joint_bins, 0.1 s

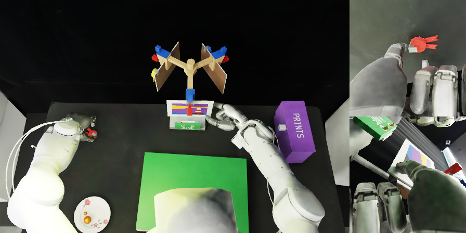R joints 61 -21 25 38 -69 5 25, 611 -60 125, 5 94 -32, -99 9 11, 2, tips -41 -92 191, -38 -99 191, -22 -77 99, -1 -79 92, 17 -86 81. L joints 98 -44 -50 51 -76 -4 9, 566 407 40, 0 0 -100, 99 13 0, 47, tips -50 71 198, -48 127 199, -20 76 100, 0 77 94, 19 84 83. Camera 49 44 1232, 45 1 -90, 2 -100 -1

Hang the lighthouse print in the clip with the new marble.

127 125 128 134 128 125 127 0 128 128 128 128 128 128 128 128 128 128 128 128 128 128 128 128 128 128 128 128 128 128 133 128 128 128 128 128 128 128 128 128 128 128 128 128 128 128
